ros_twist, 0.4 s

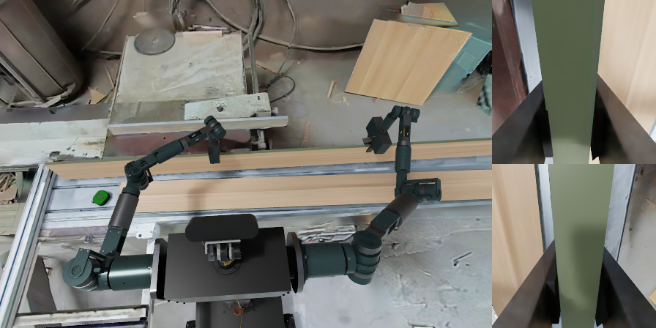R 553 -691 158, -1 0 -100, 100 0 -1, 15. L 551 62 158, -1 0 -100, -100 0 1, 15. Camera -120 -41 1328, 47 -3 -88, -6 -100 0

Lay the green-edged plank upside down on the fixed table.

right_twist: {linear: {x: 0.015, y: -0.001, z: 0.009}, angular: {x: 0.00, y: -0.26, z: 0.00}}
right_gripper: {position: 0.000}
left_twist: {linear: {x: 0.019, y: 0.002, z: 0.008}, angular: {x: 0.00, y: -0.24, z: 0.01}}
left_gripper: {position: 0.000}
